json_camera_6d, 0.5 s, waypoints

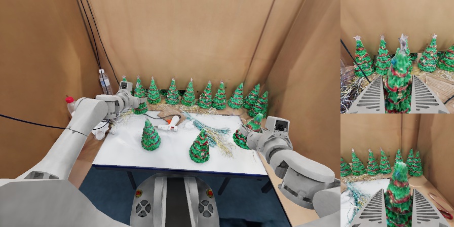R 357 66 606, 23 -22 95, 97 18 -19, 73. L -189 -91 839, 15 -18 97, 99 11 -13, 73. Base. Camera 595, 0 -77 -63
{"right": {"position": [0.357, 0.066, 0.606], "rotation": [0.125, -0.960, -0.249, 0.966, 0.175, -0.191], "gripper": 0.073}, "left": {"position": [-0.189, -0.091, 0.839], "rotation": [0.083, -0.977, -0.199, 0.985, 0.111, -0.131], "gripper": 0.073}, "base": [0.000, 0.000, 0.000]}

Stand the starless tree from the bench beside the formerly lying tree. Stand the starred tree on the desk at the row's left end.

{"right": {"position": [0.225, 0.008, 0.622], "rotation": [-0.010, -0.967, -0.255, 1.000, -0.015, 0.017], "gripper": 0.069}, "left": {"position": [-0.203, -0.062, 0.784], "rotation": [0.089, -0.975, -0.203, 0.982, 0.120, -0.148], "gripper": 0.068}, "base": [0.000, 0.000, -0.001]}
